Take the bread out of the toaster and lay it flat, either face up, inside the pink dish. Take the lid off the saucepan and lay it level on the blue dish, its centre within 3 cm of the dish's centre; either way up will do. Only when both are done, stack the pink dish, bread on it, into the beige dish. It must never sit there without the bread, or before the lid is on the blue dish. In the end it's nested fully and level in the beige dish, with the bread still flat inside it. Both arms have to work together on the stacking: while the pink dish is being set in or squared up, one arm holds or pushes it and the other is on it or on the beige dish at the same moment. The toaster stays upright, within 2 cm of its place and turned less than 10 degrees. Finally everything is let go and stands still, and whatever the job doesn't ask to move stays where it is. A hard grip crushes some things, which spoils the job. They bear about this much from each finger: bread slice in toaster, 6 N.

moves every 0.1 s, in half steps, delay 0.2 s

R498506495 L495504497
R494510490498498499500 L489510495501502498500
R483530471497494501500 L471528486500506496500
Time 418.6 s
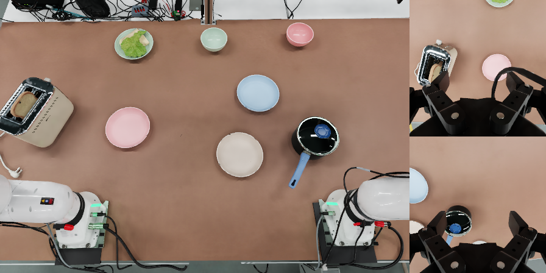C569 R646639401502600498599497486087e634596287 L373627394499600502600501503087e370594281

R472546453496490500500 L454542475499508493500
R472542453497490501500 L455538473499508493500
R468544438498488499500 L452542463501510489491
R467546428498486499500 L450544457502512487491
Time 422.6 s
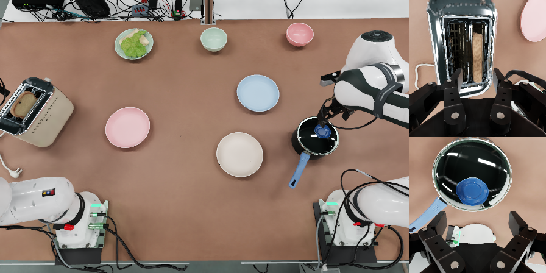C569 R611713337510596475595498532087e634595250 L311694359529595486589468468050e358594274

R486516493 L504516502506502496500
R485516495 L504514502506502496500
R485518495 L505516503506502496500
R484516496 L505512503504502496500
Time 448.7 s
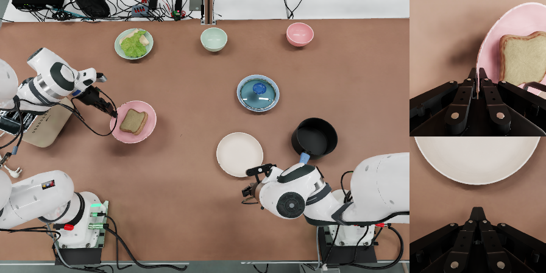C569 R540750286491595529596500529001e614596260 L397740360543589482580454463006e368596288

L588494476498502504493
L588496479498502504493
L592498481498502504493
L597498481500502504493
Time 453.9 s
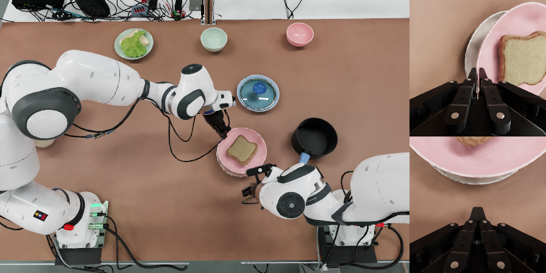C569 R540750286491595529596500529001e614596260 L513744336533589469565455440006e403618312

L496498500
L496498500
L496498500
L496498500
L496498500
L496498500
L495500497
L495500497
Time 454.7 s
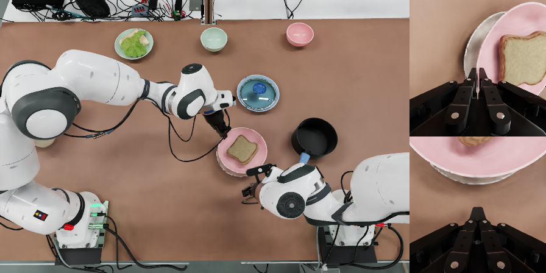C569 R540750286491595529596500529001e614596260 L513743337534589469565454440006e403618312

L495500497
L495500497
L495500497
L496500498
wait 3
R499504502
R498508504 L497500501501502503493
R496518507 L496506503503502504493
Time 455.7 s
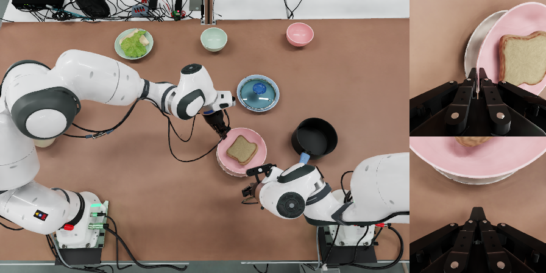C569 R540750286491595529596500529001e614596260 L512744336533589469565454440006e403618312

R492526512 L496512503504500504493
R483530516 L496518504506500505493
R478530522e443522463 L496522504505498507493
R479524534 L497524505506498505493
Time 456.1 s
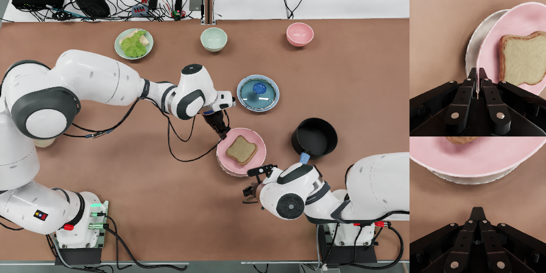C569 R541753287492595530596499527001e611597260 L512744336532589469565455438006e403618312

R479518543507494499499 L502526505506498505493
R478510540509494500499 L504526504504498504493
R473502536508492502499 L505526503
R470498534507492504499 L507526504
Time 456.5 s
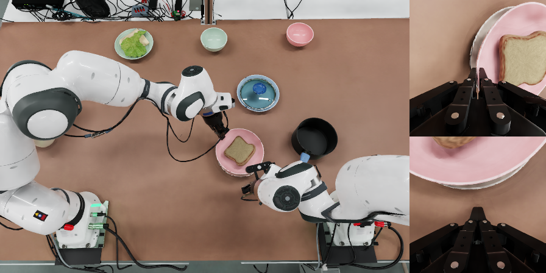C569 R541757289493596527597500526001e605599258 L511746337530591471565458437006e404618312

R469494531505494503499 L509526504
R471494528505494503499 L509526504
R471492523504494502499 L511526505
R472492520504494502499 L512526504
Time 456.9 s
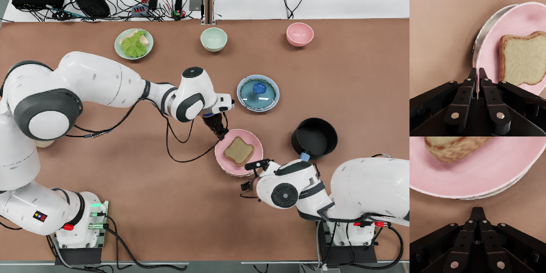C569 R541758293493596528596499526001e602600256 L510747337530591471566459437006e404618312

R473492518504494502499 L512526504
R474492516505494503499 L513528504
R474492516505494503499 L513528504
R474492516505494503499 L513526504
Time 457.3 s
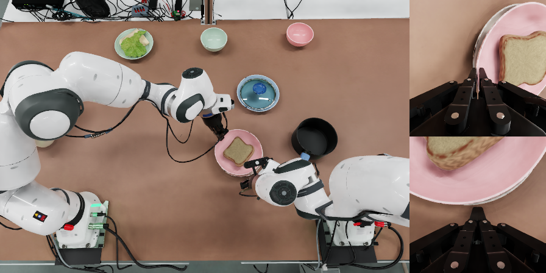C569 R540758294493596528596499526001e602600257 L510748337530591472566459437006e404619312

R473492518505494503499 L513524504
R472492520505494503499 L513522504
R473492522505494503499 L513520504
R472494520504494502499 L513516504
